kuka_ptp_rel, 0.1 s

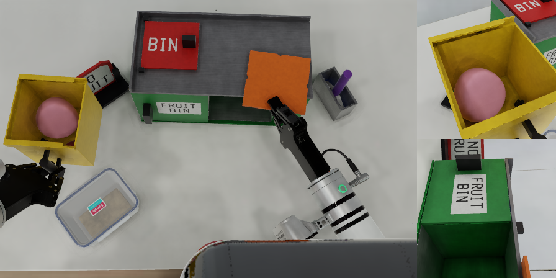R joints 17 112 2 52 -100 -71 -115, 377 -68 139, 88 47 -1, 0 1 100, 9. L joints -20 -42 -6 -122 45 26 60, 272 279 144, 55 -28 -78, -46 -89 0, 14. Camera 101 44 791, 32 -1 -95, -2 -100 0

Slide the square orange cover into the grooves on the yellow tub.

R: PTP_REL {A1 0.07, A2 -0.22, A3 -0.07, A4 0.22, A5 -0.07, A6 0.05, A7 0.06}
R: GRIP(0.0)
L: PTP_REL {A1 3.82, A2 -1.10, A3 -4.85, A4 1.97, A5 10.46, A6 -5.61, A7 -3.13}
L: GRIP(0.0)
